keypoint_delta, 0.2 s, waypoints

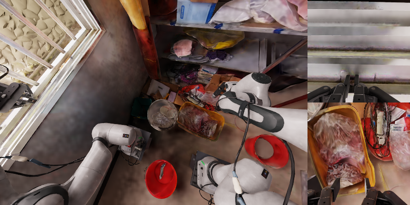R 352 768 237, -8 100 -2, 71 7 70, 49. L -709 372 197, -27 96 10, -35 0 -94, 13. Camera 1346, -16 92 36, 99 17 0

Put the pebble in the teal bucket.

R499500500499500496505500503 L529438488508502510499502486
